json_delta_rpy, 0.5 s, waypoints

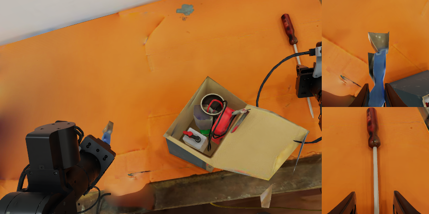R 413 -343 52, 80 -10 -59, -12 -99 0, 39. L 280 183 193, 49 -3 -87, 54 -78 33, 17. Camera 151 -35 713, 35 13 -93, -17 -96 -20

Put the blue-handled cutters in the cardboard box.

{"right": {"rotation": {"roll": -0.1, "pitch": -0.1, "yaw": 0.1}}, "left": {"position": {"x": 37.1, "y": -181.3, "z": 81.2}, "rotation": {"roll": -18.5, "pitch": 20.6, "yaw": 10.4}, "grip": 0.00}}
